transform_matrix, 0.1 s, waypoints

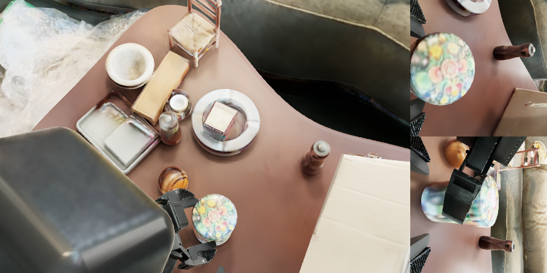R 194 -54 56, 94 8 -34, 9 -100 0, 82. L 256 -36 78, 59 -48 -64, -64 -77 -1, 81. Camera 86 -119 1135, 30 16 -94, 48 -88 0
right matrix: 0.341 0.087 0.936 0.194 0.031 -0.996 0.081 -0.054 0.940 0.001 -0.342 0.056; gripper: 0.082
left matrix: 0.493 -0.635 0.594 0.256 -0.413 -0.772 -0.483 -0.036 0.766 -0.007 -0.643 0.078; gripper: 0.081

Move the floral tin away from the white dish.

right matrix: 0.342 0.087 0.935 0.194 0.032 -0.996 0.081 -0.054 0.939 0.002 -0.344 0.057
left matrix: 0.495 -0.637 0.591 0.257 -0.413 -0.771 -0.485 -0.037 0.765 -0.004 -0.644 0.078; gripper: 0.065
